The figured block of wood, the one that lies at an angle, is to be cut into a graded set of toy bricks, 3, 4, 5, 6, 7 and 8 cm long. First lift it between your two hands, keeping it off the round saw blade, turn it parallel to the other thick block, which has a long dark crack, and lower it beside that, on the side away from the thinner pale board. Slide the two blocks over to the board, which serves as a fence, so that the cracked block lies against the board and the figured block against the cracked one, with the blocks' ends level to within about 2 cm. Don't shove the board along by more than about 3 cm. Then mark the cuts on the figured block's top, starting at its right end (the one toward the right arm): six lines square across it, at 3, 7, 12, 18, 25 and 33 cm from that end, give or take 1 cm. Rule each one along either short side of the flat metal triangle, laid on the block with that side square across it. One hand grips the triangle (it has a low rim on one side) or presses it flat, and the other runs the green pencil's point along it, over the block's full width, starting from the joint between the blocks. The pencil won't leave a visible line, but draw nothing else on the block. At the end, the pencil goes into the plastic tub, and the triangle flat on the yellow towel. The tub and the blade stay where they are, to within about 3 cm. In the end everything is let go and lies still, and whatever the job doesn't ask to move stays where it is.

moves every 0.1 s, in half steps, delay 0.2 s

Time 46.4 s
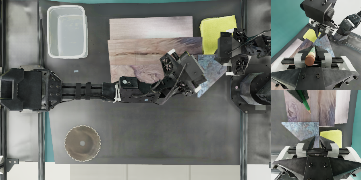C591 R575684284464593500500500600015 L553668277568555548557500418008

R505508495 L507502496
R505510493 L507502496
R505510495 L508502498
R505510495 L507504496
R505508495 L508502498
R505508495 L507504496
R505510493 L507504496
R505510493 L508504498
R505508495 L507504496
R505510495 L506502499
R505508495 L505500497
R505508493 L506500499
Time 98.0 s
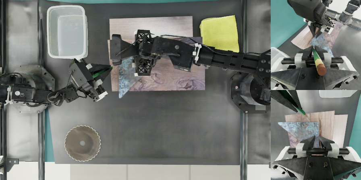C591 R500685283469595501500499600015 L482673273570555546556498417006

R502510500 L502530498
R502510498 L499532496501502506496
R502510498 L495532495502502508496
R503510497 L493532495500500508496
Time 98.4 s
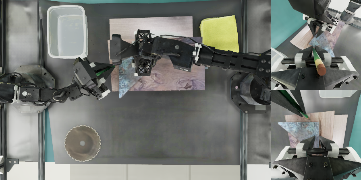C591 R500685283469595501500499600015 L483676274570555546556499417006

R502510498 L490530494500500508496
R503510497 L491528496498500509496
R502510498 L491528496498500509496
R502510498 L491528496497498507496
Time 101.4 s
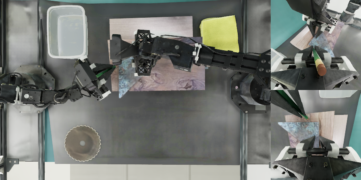C591 R500685283469595501500499600015 L484676273571553547556500417006

R503510497 L492534492496500511496
R502510498 L490534494496500509496
R504510499 L490536492496500509496
R504510499 L490534494496500509496
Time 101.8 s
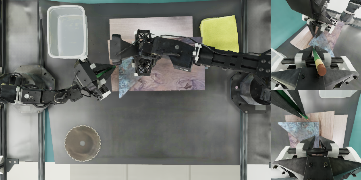C591 R500685283469595501500499600015 L484676273571553547556500417006

R503510497 L490536492496500511496
R502510498 L490534494496500509496
R503510497 L490536492496500509496
R503510497 L498530484496500509496
R503512497 L505528474496500509496
R503510497 L503526458496500511496
R503510497 L502526442496502509496
R503510497 L500524426495504507496
R503512497 L502522416495508507496
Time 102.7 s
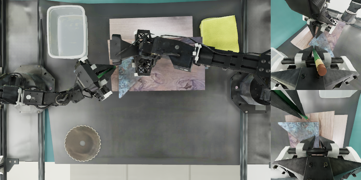C591 R500685283469595501500499600015 L484676273568553550558501419005

R503512497 L501522414495508505496
R500500500 L500500500500500500496
R500500500 L500500500500500500496
L495504522498494500496
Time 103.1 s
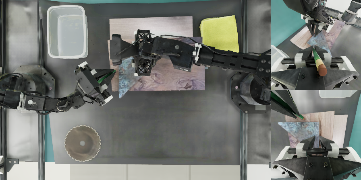C591 R500685283469595501500499600015 L484676268568554550558502419005

L495504505
L498504500
L497504497
L493490504497504503496
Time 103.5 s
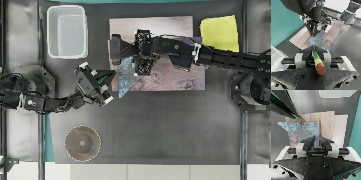C591 R500685283470595501500499600015 L485675269568554550559501419005

L490476508495508503496
L490474521495506503496
L493480526
L498498517
L500512510
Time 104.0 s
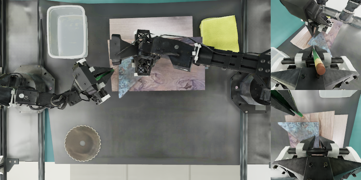C591 R500685283470595501500499600015 L483672271569556546556500417005

L500522502
L500526502
L500520500
L500512500
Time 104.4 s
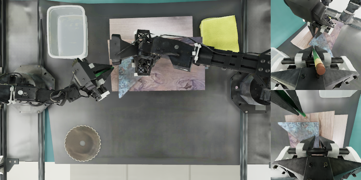C591 R500685283470595501500499600015 L483673273569556546556499417005

L498508500
L498510500
L500508500
L500508500
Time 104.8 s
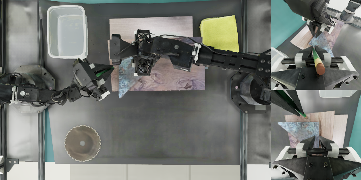C591 R500685283470595501500499600015 L483674273569556546556499417005

L500508500
L498508500
L498508500
L500506500
L500506500
L500506500
L500506500
L500506500
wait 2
L498504500
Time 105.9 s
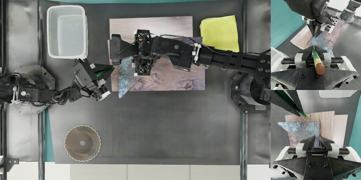C591 R500685283470595501500499600015 L483675273569556546556500417005

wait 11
L507498494
L510500492
L512502491
L512506489
L508510488
L506514490
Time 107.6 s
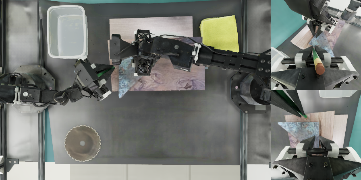C591 R500685283470595501500499600015 L484675273568556547557500418005

L502516491
L500516492
L498518492
L498516490
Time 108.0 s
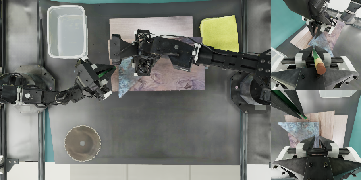C591 R500685283470595501500499600015 L485675273569555548557500418005

L498516490
L496516491
L496516491
L498516490
L498516490
L496516491
L498514490
L496516491
L498516490
L496516491
L498516490
L500512482
L503510475
L503508460
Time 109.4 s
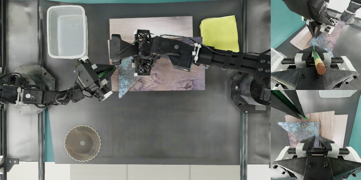C591 R500685283470595501500499600015 L485676273569554548557500418005

L504506446
L506504433496504501496
L504506425496506501496
L503506423496506501496
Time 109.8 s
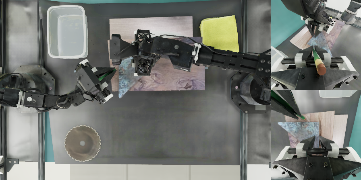C591 R500685283470595501500499600015 L485675270568554549558501419005

L503506421496504501496
L503508421494504501496
L502508418494506501497
L503508420494506501497
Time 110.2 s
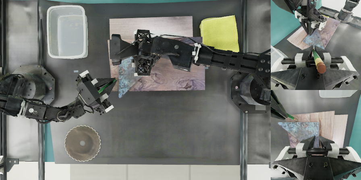C591 R500685283470595501500499600015 L485675261568554550558502419005

L500510418495504503497
L500510418494504501497
L498510416494506501497
L493494432494506501497
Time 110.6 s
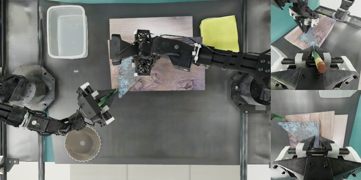C591 R500685283470595501500499600015 L486675251568554550558502419004

L493466452
R503482497 L485458481498498502497
R508466500 L477454489498496502497
R528446504 L456452504501484512497
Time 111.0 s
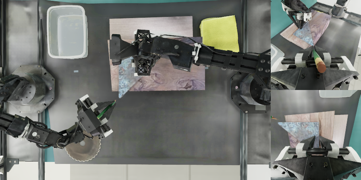C591 R500685283470595501500499600015 L484676242567557548557502418004

R547424510 L440448517501476522497
R579424523501498504490 L428456543498462537497
R602432535501498506490 L422470562494452548497
R617448539501498504490 L420482581486446556497
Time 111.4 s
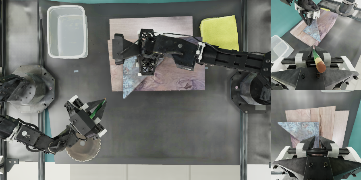C591 R506682283474597499499501600015 L475669244554563556565511425004

R621456539500496502490 L420490592476446559497
R621462537498494502490 L420492593463450553497
R620466535498496502490 L420494592453454547497
R620472541497496505490 L424498591442460533497
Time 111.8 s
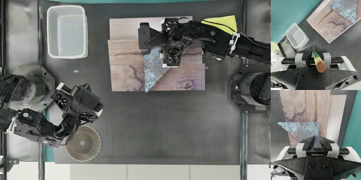C591 R526678290476597498495501600015 L459668259509580560576533445004

R617478546497496507490 L426504590435462523497
R614484551498498509490 L430510589431468505497
R612488553498500511490 L434512588433472492497
R612490553499500513490 L438518588440478480497
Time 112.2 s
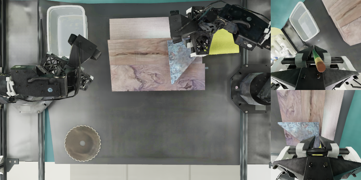C591 R547677298476597494491504600015 L443670275477594527580534451004

R613490555501500514490 L439526585449482474497
R610492553501502514490 L451542572464486477497
R610492553503502512490 L461556562477490480497
R595510549502502508490 L480554537489496488497
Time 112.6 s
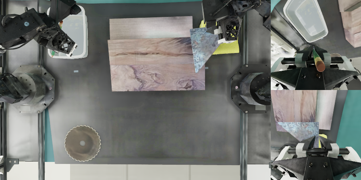C591 R567678309471595493489504599015 L431674291484598490588509453004

R580526546 L489546525496498493497
R546562533 L500526510
R522588524 L505512503
R505580511 L506502501
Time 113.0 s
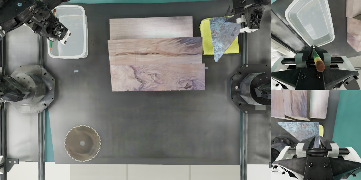C591 R584682318468594494489503599015 L426683298490598483590501456004

R499560504 L506500499
R498528500 L506500499
R498508498 L506500499
L506500499
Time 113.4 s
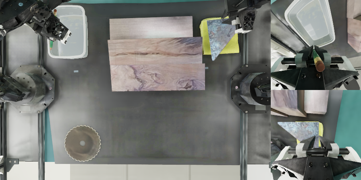C591 R586695321468594494489503599015 L426684298490598483590501456004

R499496496 L506500499
R499494496 L506500499
R500494498 L506500499
R500494498 L506500499
R499494496 L503500497
R500494498 L504500499
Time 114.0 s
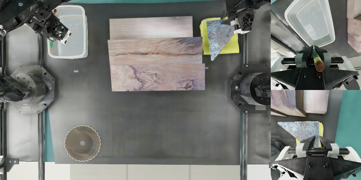C591 R586696321467594494490503599015 L426684298490598483590501456004

R500492498
R500494498
R500494498
R500492498
R498502500 L502518500500496500497
R498514500 L500534500500494500497
R498520500 L500562502
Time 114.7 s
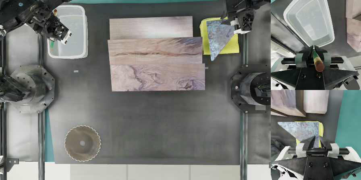C591 R586697320467594494490503599015 L426684298491598483590500455004

R498522498 L500580502
R500520500 L500582502
R500518500 L500578500
R500516500 L500566502
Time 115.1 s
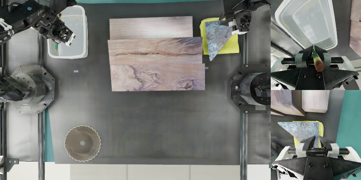C591 R586701321467594494489503599015 L426695298492598483590500457004

R500512500 L500554502
R500508500 L501542504
R500506500 L500536502
L502526502
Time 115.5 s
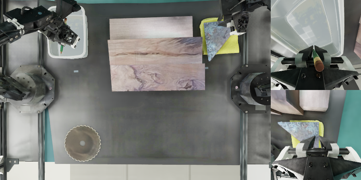C591 R586704321467594494489503599015 L427706299492598483590500457004

R500500498 L500520500
R500496498500500502514 L500512498500498500524
R500496498498500502510 L497508497498498500524
R500494498500500502508 L500504498500498500517
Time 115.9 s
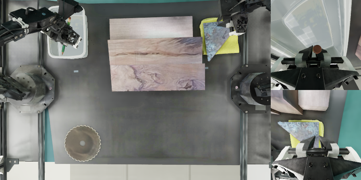C591 R586706321467594494490503599015 L427710299492598483591500458007

R500494498
R500494498
R500494498
R499494496
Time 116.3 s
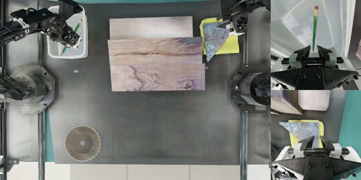C591 R586706321467594494490503599024 L427711299492598483591500458027

R500494498
R499494496
R499494496
R499494496
R499484496 L500490500
R499476496 L500480500
R499456496 L500458502
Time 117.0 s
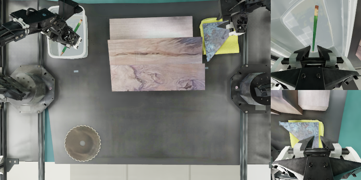C591 R586706321467594494490503599024 L427711299492598483591500458027

R498436500 L503438505
R500418500 L506416509
R500408498 L508404510
R504402491 L508392510
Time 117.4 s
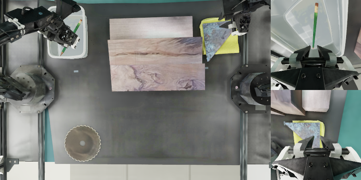C591 R586701320467594492489504599024 L426705298491598481591500458027

R508398488 L508382510
R509400486 L508382510
R511402483 L509386512
R507424484 L507410511
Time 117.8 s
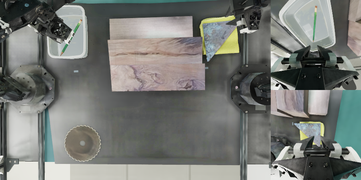C591 R587686318467594492489504599024 L427687298491598481591500459027

R506440490 L506432509
R503462495 L506460507
R502476498 L505476505
R498482502 L505486505
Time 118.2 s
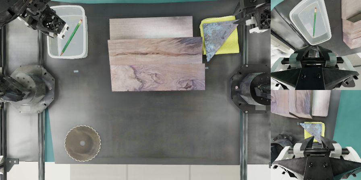C591 R588676315467594492489504599024 L427674299491598481591500458027

R499484504 L505488505
R499484504 L506488507
R499484504 L506488507
R499484504 L506488507
R499484504 L506488507
R498484502 L506488507
R498488502 L505488505
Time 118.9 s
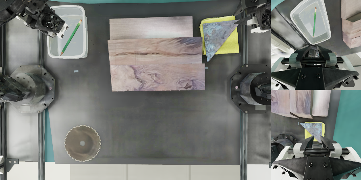C591 R588675315467594493489504599024 L427673299491598481591500459027

R498490502 L505490505
R498490502 L506490507
R498490502 L505488505
R498490502 L505490505
R500494500 L506488507
